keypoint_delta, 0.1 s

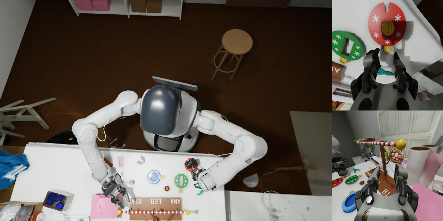R -224 1135 -166, 70 -20 -69, -69 6 -72, 41. L 208 1301 -3, -10 98 16, 84 0 55, 34. Camera 1340, 0 95 32, 100 0 0

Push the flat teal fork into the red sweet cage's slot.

R500500500503499503497500497 L500521503502499501502500501
